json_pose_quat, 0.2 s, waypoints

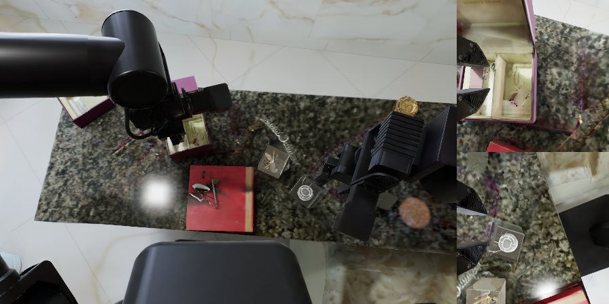R 277 -234 107, 0 0 -100, 34 94 0, 37. L 396 136 64, 20 7 -98, -92 -33 -21, 29. Camera 143 -13 742, 29 2 -96, 7 -100 0
{"right": {"position": [0.277, -0.234, 0.107], "rotation": [0.003, -0.174, -0.985, -0.002], "gripper": 0.037}, "left": {"position": [0.396, 0.136, 0.064], "rotation": [0.088, -0.815, 0.570, -0.061], "gripper": 0.029}}

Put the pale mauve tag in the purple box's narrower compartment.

{"right": {"position": [0.277, -0.233, 0.107]}, "left": {"position": [0.397, 0.136, 0.057], "rotation": [0.089, -0.814, 0.571, -0.060], "gripper": 0.000}}
